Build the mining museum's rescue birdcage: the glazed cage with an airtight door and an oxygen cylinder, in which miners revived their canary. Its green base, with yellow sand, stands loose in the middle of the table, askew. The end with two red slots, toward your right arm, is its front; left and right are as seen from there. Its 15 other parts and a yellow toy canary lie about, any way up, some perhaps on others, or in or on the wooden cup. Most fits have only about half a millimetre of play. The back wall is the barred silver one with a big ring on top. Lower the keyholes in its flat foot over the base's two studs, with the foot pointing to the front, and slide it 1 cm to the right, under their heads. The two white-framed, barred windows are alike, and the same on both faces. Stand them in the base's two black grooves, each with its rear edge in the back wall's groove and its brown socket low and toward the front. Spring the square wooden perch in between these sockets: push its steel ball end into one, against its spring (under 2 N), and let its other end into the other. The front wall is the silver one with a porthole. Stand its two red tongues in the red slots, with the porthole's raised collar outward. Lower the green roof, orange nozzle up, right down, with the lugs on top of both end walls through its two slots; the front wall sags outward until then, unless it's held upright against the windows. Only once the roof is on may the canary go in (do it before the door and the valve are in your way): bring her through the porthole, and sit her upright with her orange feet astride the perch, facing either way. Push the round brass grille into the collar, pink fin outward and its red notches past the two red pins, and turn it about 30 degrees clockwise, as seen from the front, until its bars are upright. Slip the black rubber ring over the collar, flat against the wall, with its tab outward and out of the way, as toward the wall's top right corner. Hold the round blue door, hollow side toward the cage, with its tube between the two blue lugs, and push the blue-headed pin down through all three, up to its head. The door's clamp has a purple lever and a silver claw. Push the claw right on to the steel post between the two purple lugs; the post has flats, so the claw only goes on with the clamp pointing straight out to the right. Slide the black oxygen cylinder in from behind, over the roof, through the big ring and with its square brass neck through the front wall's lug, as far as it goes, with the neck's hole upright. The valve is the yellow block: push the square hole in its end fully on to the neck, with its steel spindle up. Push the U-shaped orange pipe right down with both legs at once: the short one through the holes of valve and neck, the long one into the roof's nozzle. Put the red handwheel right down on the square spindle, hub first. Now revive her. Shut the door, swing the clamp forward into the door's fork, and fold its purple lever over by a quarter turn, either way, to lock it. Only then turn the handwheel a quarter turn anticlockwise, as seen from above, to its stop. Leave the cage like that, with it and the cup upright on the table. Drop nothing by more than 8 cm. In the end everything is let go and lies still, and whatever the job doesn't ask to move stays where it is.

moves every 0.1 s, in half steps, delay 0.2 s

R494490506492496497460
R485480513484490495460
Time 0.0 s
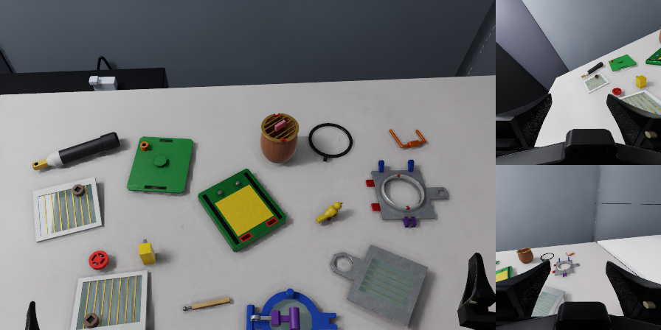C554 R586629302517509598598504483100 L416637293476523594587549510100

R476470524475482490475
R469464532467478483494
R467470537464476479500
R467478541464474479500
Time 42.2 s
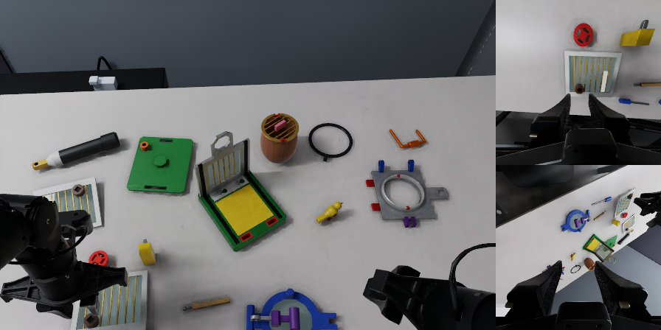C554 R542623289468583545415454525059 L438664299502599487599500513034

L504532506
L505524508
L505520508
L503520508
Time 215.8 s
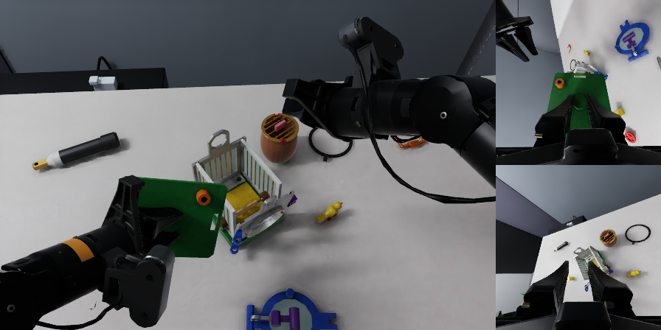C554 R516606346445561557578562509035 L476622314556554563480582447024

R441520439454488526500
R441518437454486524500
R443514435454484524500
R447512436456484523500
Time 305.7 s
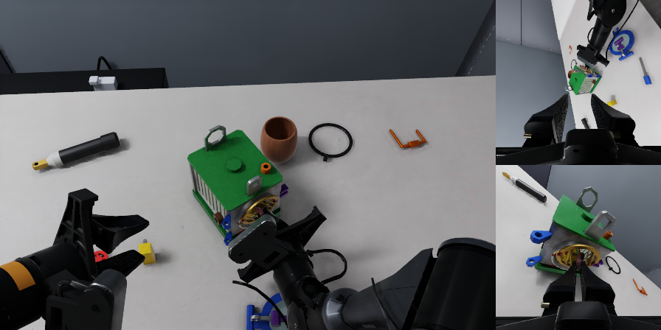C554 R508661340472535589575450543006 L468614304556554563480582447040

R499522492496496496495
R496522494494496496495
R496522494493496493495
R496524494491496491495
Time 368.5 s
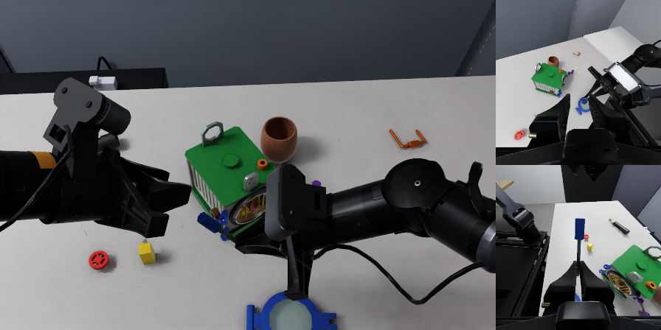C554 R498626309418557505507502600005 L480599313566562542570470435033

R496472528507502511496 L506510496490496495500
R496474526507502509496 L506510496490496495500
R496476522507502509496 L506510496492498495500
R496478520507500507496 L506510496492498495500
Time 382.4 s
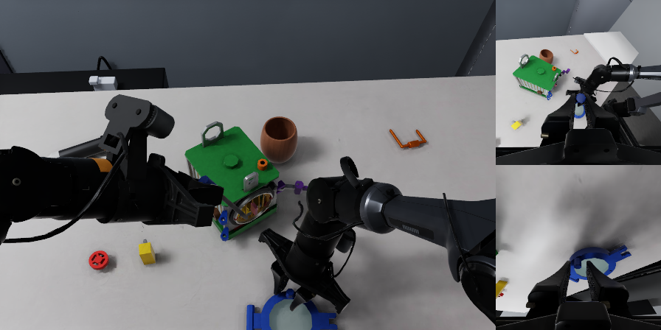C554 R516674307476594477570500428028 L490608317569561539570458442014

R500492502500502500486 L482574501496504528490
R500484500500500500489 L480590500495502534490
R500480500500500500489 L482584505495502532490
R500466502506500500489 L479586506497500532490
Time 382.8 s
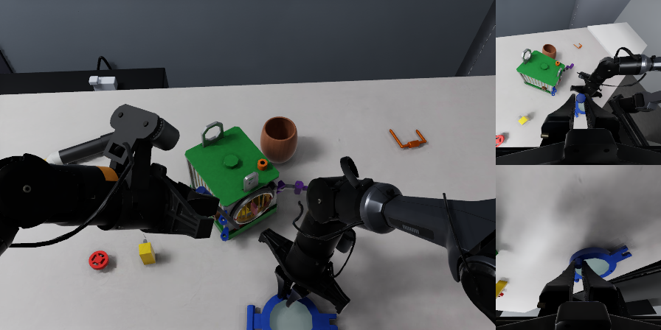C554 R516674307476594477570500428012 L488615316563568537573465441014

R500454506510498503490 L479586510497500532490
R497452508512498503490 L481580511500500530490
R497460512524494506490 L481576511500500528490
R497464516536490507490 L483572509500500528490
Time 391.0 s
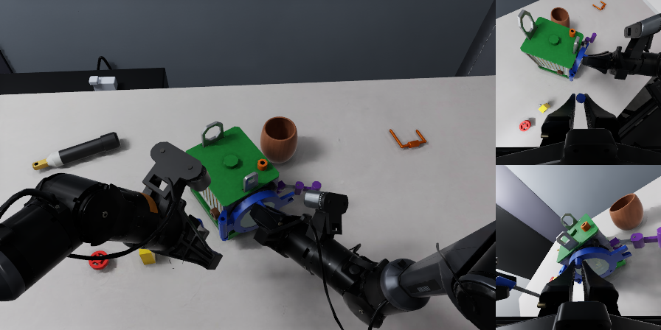C554 R504653337434523572562570534012 L483637319539586534576490436014

L519460538505538512490
L518478529503530510490
L512496521500520506490
L509506513498514504490
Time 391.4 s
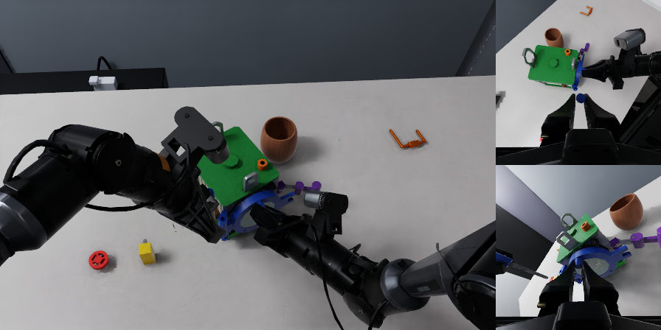C554 R504653337434523572562570534012 L487630327540586532563499422014

L507508509496510502490
L506510504496506502490
L504512502
L504514502
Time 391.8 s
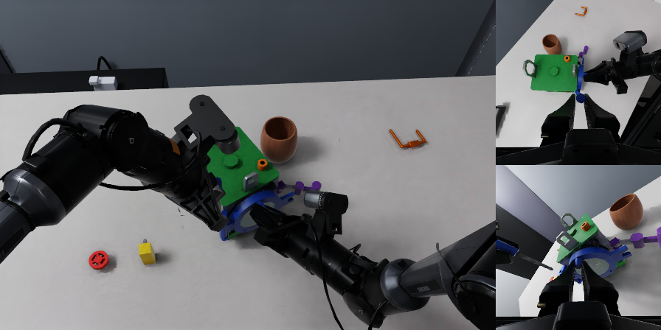C554 R504653337434523572562570534012 L489630331540587530556502417014

L504512504
L504506502
hold
hold
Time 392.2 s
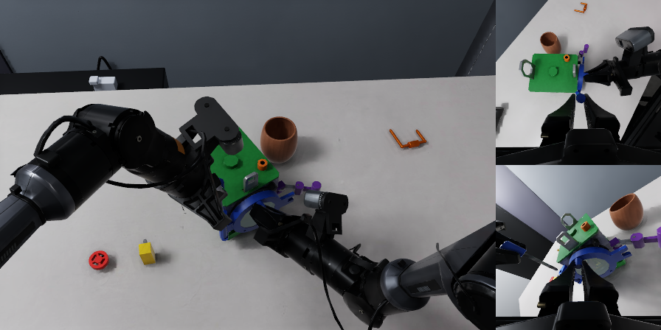C554 R504653337434523572562570534012 L489633332539587528556501417014

hold
L500500500
L500502500
L500506500500502498490
L500510498
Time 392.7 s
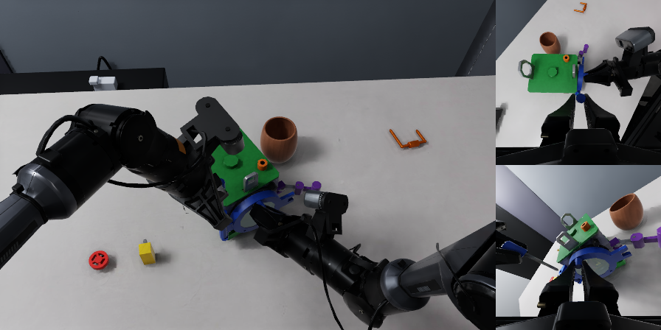C554 R504653337434523572562570534012 L490633332540587528556501417014

L498514498
L498516496
L498518496
L498518496
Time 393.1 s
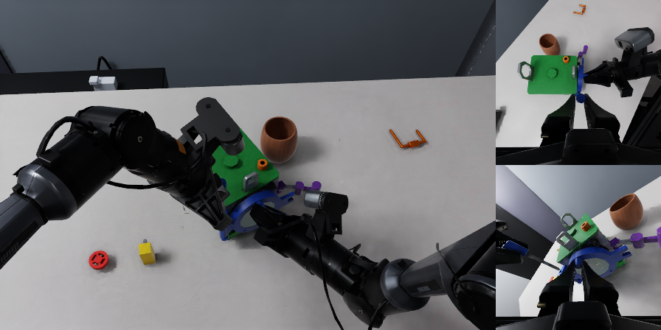C554 R504653337434523572562570534012 L490633333541587528555501416014

L498520496
L498520498
L496522496
L496524496
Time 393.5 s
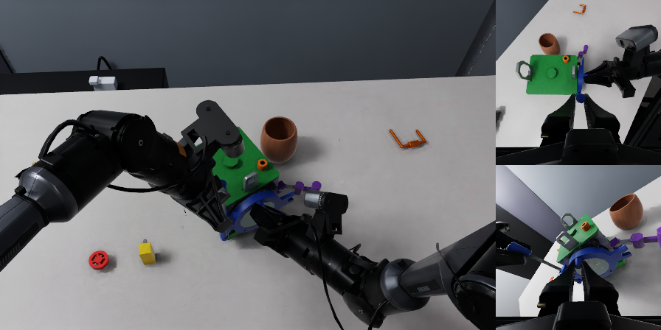C554 R504653337434523572562570534012 L490634333542586529555501416014

L494524494
L495524492496502504490
L493524491494500504490
L493524489494500504490
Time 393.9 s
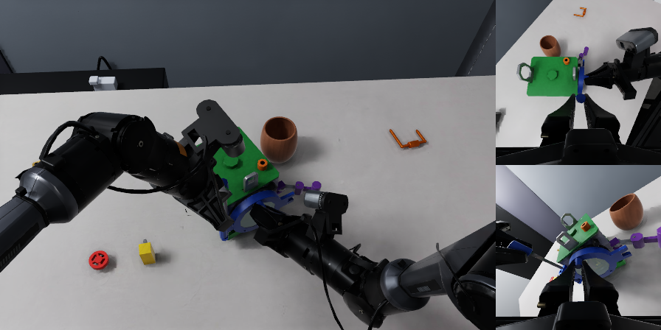C554 R504653337434523572562570534012 L491634333543585530555502417014

L493524489494500504490
L493524489494500504490
L493522489494502506490
L493522489494502506490
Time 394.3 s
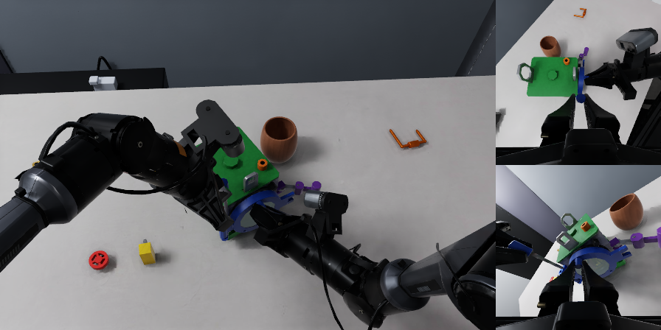C554 R504653337434523572562570534012 L491634333543585530555502417014

L493520489494502506490
L493516489494502506490
L493512489494502506490
L493508489494502504490
L491504489494502504490
L491502489494502506490
L491502489494500504490
L493500491496500504490
L493500491
L493500491
L493500491
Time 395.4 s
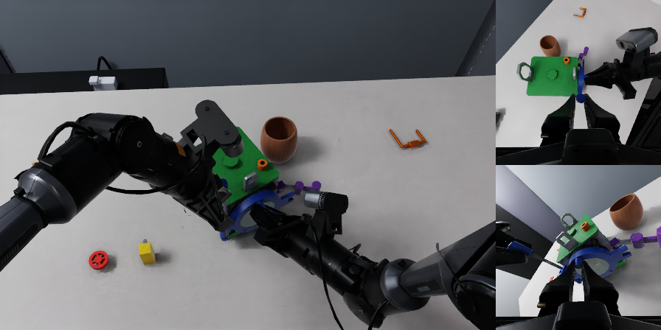C554 R504653337434523572562570534012 L490634333543585530555501417014

L493500491
L493500493
L494500494
L496500496
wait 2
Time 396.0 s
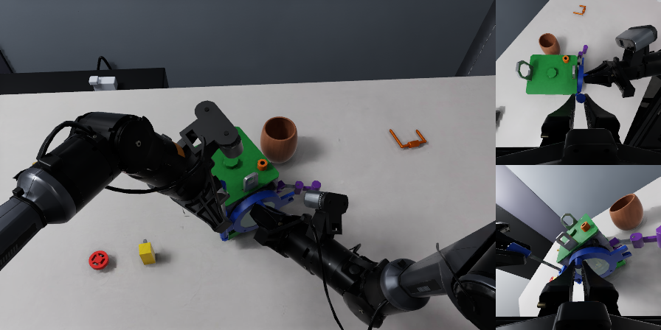C554 R504653337434523572562570535012 L490634332542586529555501417014

L502498502
L502498502
L502498502
hold
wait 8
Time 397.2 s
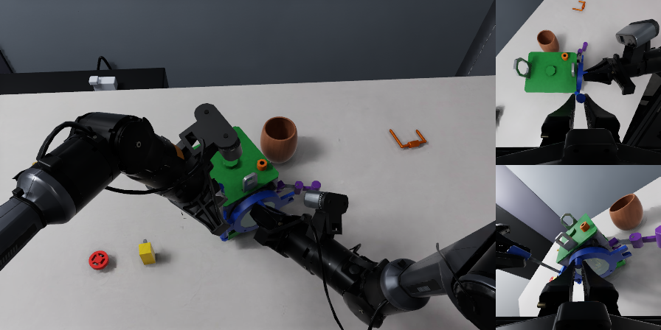C554 R504653337434523572562570534012 L489635332541587527555501416014

hold
R498500500
R496500498 L502498502
R496500498 L502500502
R496500498 L502502502
R496500498 L502504502
R496500498 L502508502
R496500498 L502510502
L500510502
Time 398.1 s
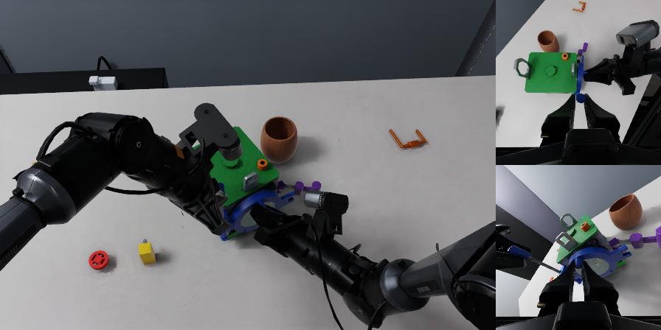C554 R504653337435523572562570534012 L489635332541587528555501416014

L500508500
L500506500
L500504500
L500504500
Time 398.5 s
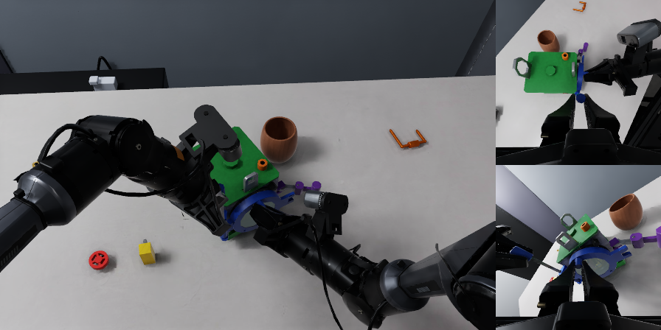C554 R504653337434523572562571534012 L489636332541587528555501417014

L500504500
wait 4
L502504502
R502502502 L502504500
L500506500
L500506502
L500508502
L500510500
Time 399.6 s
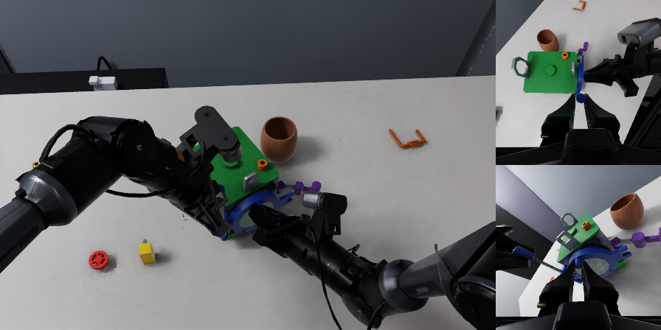C554 R504653337434523572562570534012 L489636332541587528555501416014

L502512500
L502514500
L500514500
L500514502
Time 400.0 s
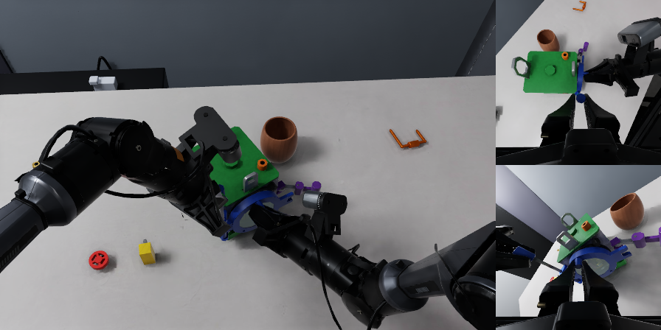C554 R504653337434523572562571534012 L489636332542587528555501417014

L500514502
L500512500
L500512500
L500514500
L500512500
L500512500
R502500498 L500512500
L498512498
L498512498
L498512496
L498514498
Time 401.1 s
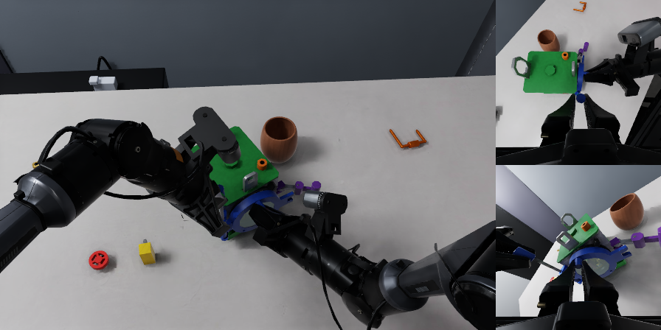C554 R504653337434523572562571534012 L489637332542586529555501417014

L498516498
L498518498
L498518498
L500514500
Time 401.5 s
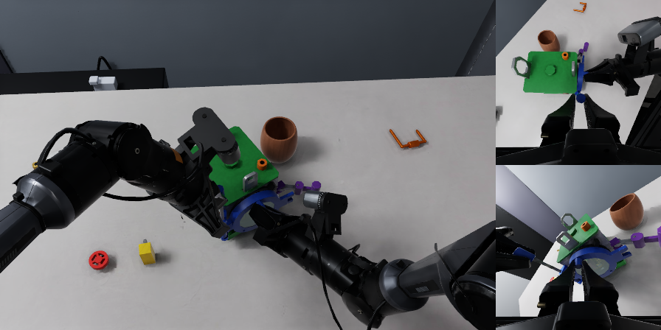C554 R504653337434523572562571534012 L489637332542586529555501417014

L500510498
L500506498
L500504498
hold
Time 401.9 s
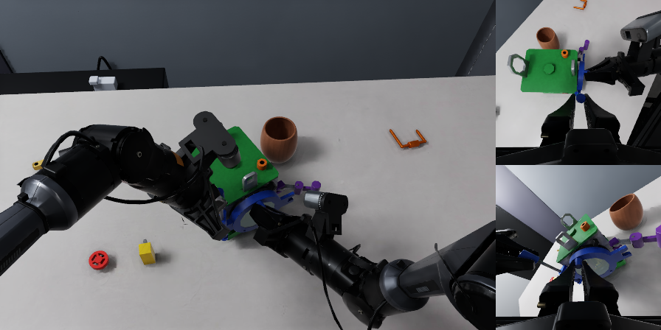C554 R504653337434523572562571534012 L489639332542586529556501417014

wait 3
L500504498
L500506498
L498512498
L498516498
L500520500
L500522500
L498524500
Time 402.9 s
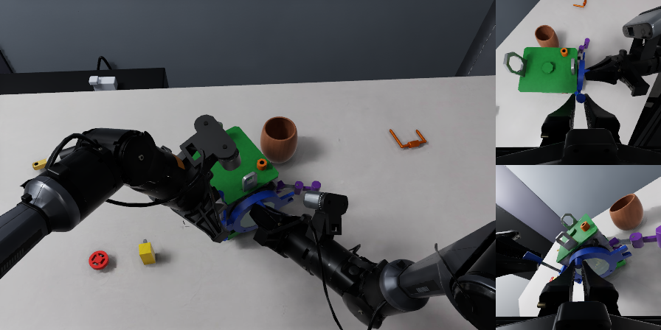C554 R504653337434523572562570535012 L489641332541587528555501417014

L498522500
L498516500
L498514500
L500514500
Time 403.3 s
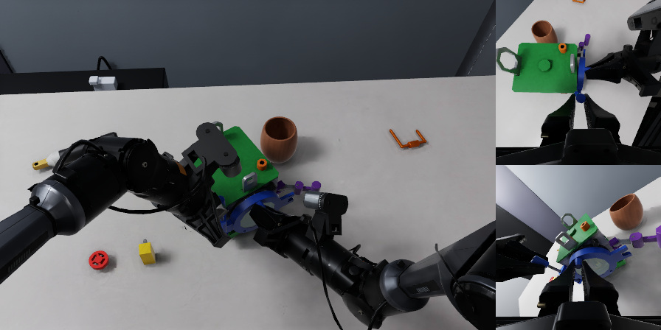C554 R504653337434523572562570535012 L489644332541587528555501416014

L500514500
L498512502
L498512500
L498508500
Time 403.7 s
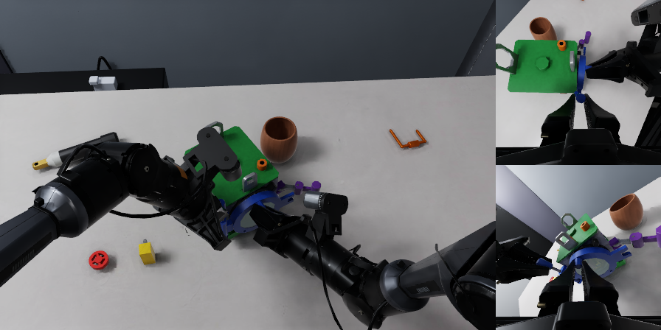C554 R504653337434523572562570534012 L489647332541587528555501416014

L500504500
hold
hold
hold
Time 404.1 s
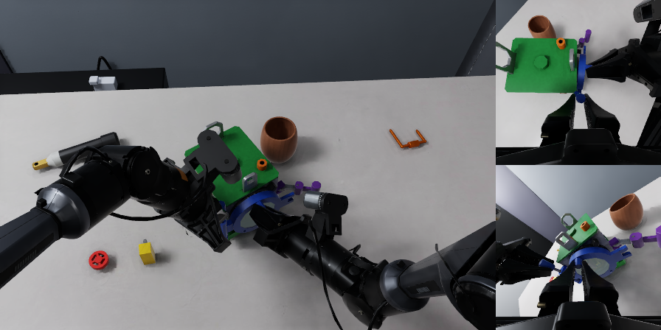C554 R504653337434523572562570534012 L489648332541587528555501416014

hold
L498502500
L498504500
L500508500498500498490
L500510500
L500512500
L500516500
L500520500
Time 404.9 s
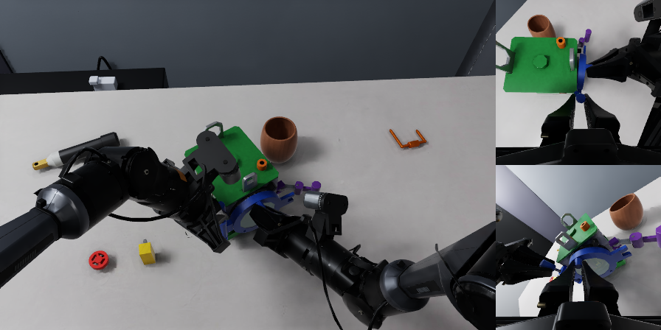C554 R504653337434523572562570534012 L489648332542586528555500416014

L500524500
L500528500
L500528500
L500528500
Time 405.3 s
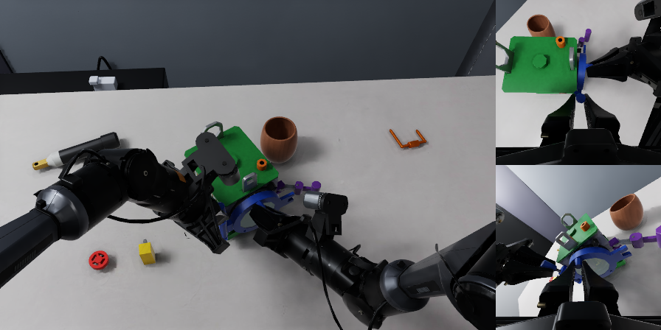C554 R504653337434523572562570535012 L489649332542586528554500416014

L498528498
L498520498
L498518498
L498516498
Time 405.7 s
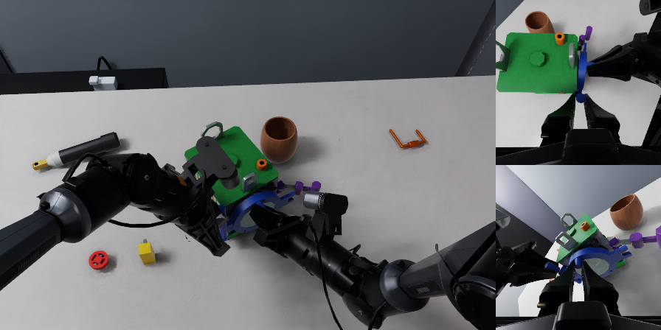C554 R504653337434523572562570535012 L489651332543586528555500416014

L498516498
L498516498
L498514498
L498512498
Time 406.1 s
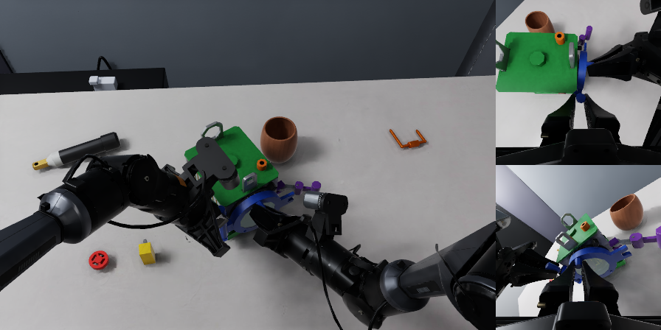C554 R504653337434523572562570535012 L489651332543586528555500416014

L498508498
L498506498
L498506498
L498508496
L498512496498500504490
L498514494
L497516492
L497516492
L497516492
L497516492496502504490
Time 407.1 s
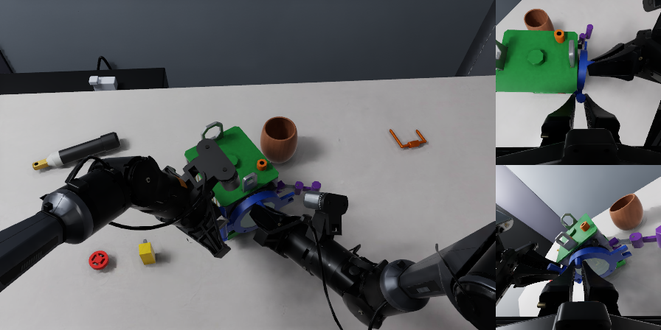C554 R504653337434523572562570534012 L489652332543586528555500417014

L497516492496502504490
L497516492496502506490
L497516492496502504490
L497516492
L499516492496502504490
L497516492496502504490
R500500500500502500514 L497516492496502504514
R500500500500502500510 L497516492496502504510
R500500500500500500506 L496516494496502504507
L502490502
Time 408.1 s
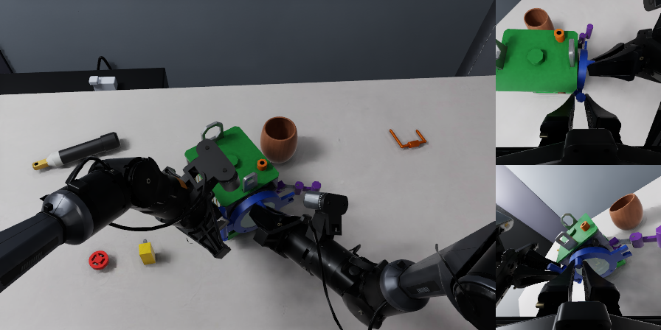C554 R504653337435523572562570534018 L489654331542587527555499417020

L505476508508500499500
L505476510508500499500
R509492491 L503466508508500497500
R520490479 L499460508506498494500
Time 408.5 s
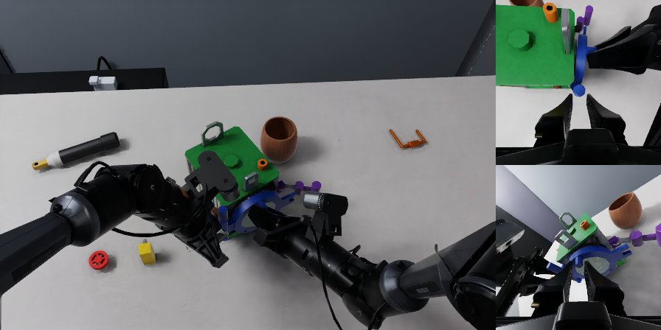C554 R504654337435524572563570533021 L488658330540589524555498416024

R535484465 L490448499504498494500
R544476453 L483440493502498496500
R531476468 L473442490498488498500
R515480483 L465450491494478500500
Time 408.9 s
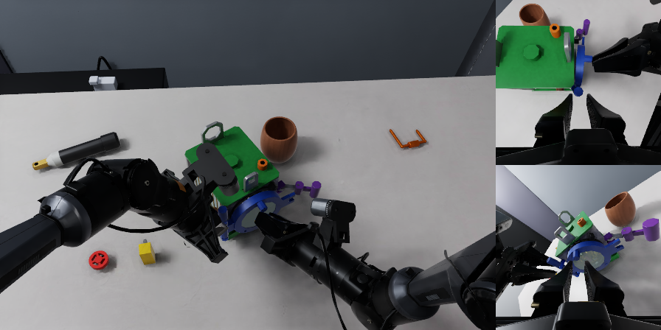C554 R508654333435526572564570532021 L488652330542587527554500416024

R504484496 L460472493490466501500
R502486498 L460486497488458503500
R500486500 L460500499488454505500
R500486498 L458510497486454505500
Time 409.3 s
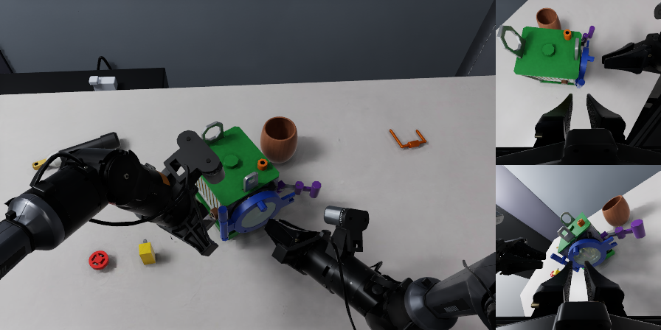C554 R511653330435525572563570532021 L483645328539588528561498421024

R500490498 L458520495486454505500
R500494498 L458528493484454505500
L458534493486454505500
L458538493486454505500
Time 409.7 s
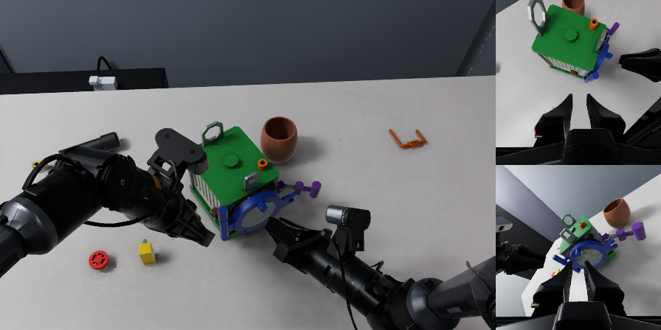C554 R511652330435524572563571533021 L477645329529590531579496439024

L458542495486452505500
L458544497486452505500
L458548497486452505500
L458554497485454507500
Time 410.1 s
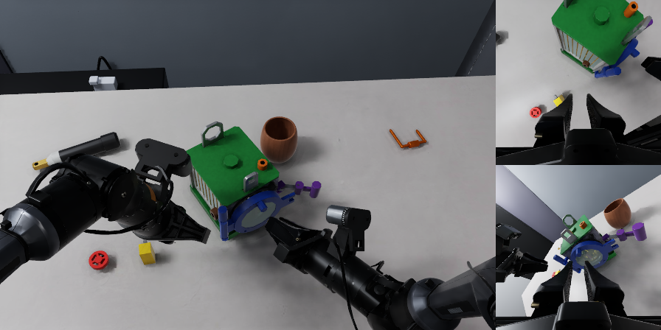C554 R511651330435523572562571534021 L472650327519594530592494461024

L460554497485454507500
L462550497486458505500
L472538498490468503500
L474532498492472503500
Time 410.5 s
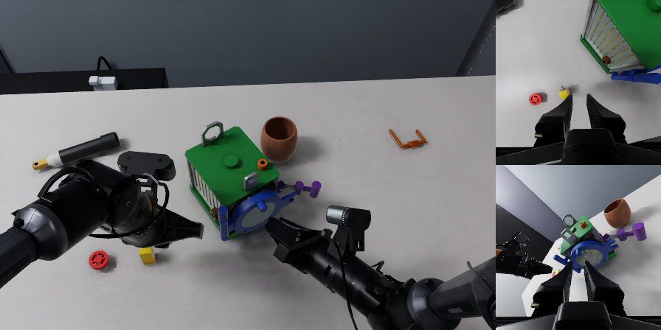C554 R511651330435523572562571534021 L465657326507596525599496488024

L476530496492474503500
L476528496492476503500
L478526494492480503500
L482522495492484503500
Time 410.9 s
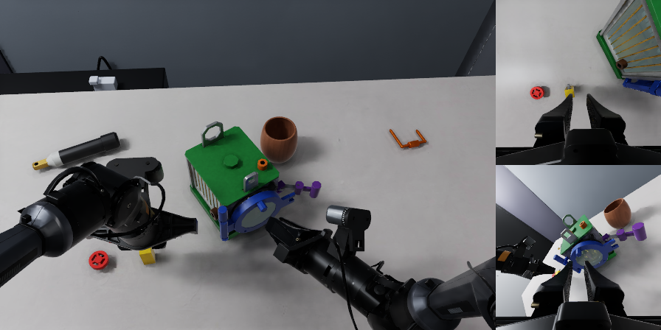C554 R511651330435523572562571534021 L462660326503597523600496502024

L483522493492484503500
L481522492492484503500
L479522492492482503500
L483520493492486503500
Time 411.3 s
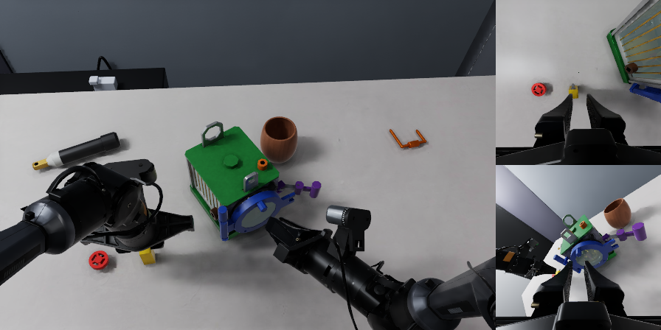C554 R511651330435523572562571534021 L460663326500598520599497513024

L487518493494492504500
L491514493496496504500
L492512495
L493512493
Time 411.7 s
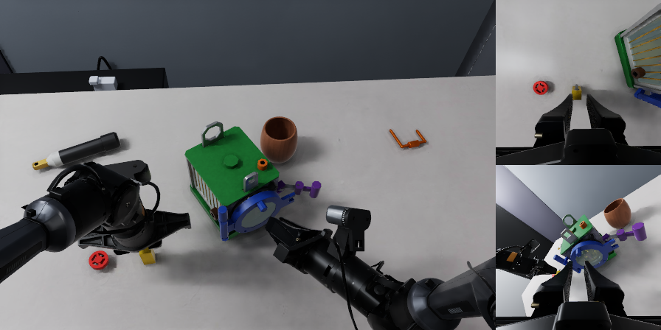C554 R511651330435523572562571534021 L458664327499598519598498519024

L494512494
L494510494
L496506496
hold
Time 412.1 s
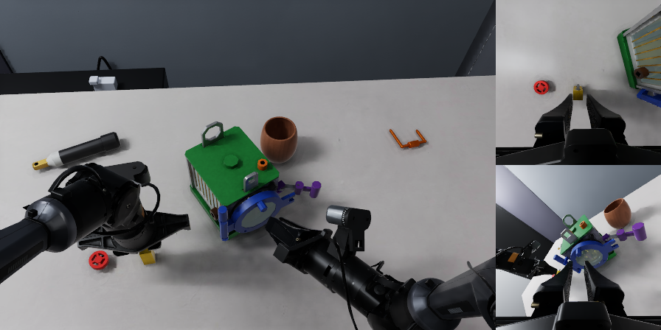C554 R511651330435523572562571534021 L458665326498598518598499520024

hold
hold
L500510502498500500514
L498522502498500500514
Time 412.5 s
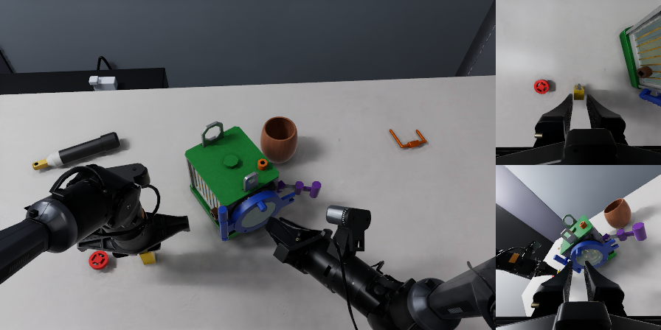C554 R511651330435523572562571534021 L457665326497598517598499520024

L500532504500500500508
L500532506
L503528510
L503520512
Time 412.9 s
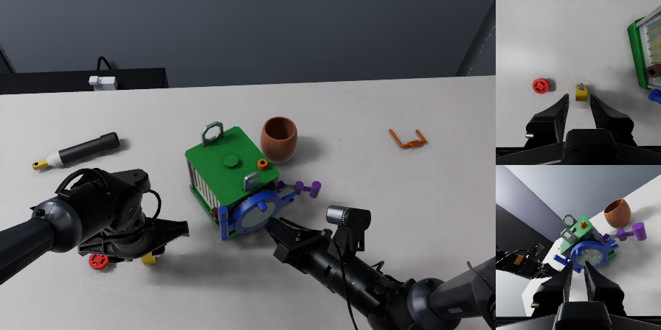C554 R511651330435523572562571534021 L456669325496599514598501520038

L505516512
L505514510
L505514510
L503514510
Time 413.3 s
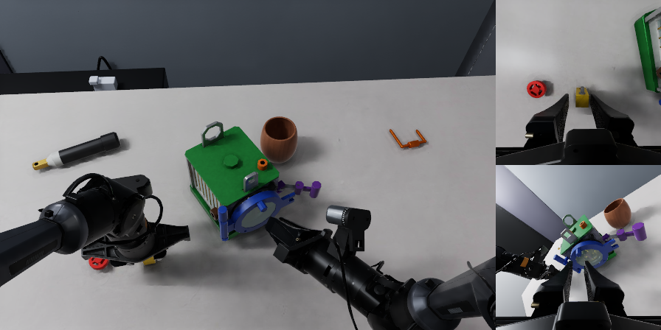C554 R511651330435523572562571534021 L456673325496599515598501520038

L503512508
L503510508
L503506508
L505502508
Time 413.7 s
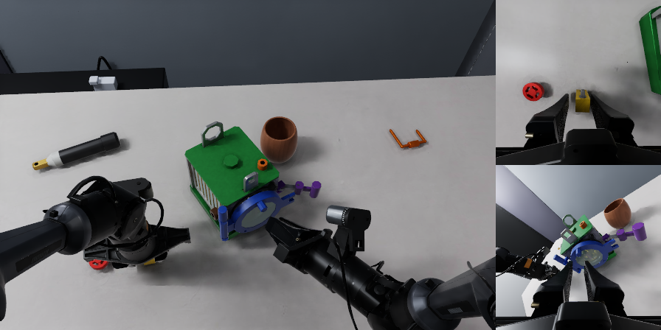C554 R511651330435523572562571534021 L456676325496599515598501520038

L505500508
L505498508
L503498508
L503498508
L504498506
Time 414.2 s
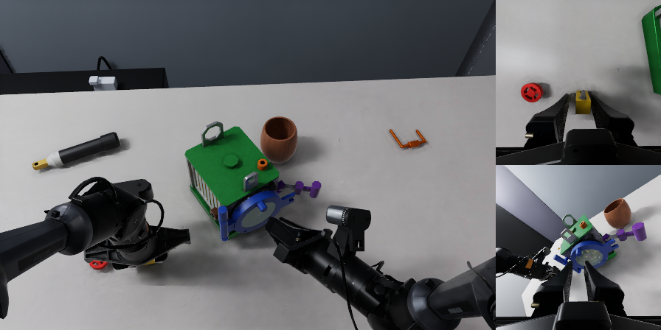C554 R511651330435523572562571534021 L456676325496599515598501520038

L504498504
hold
hold
hold
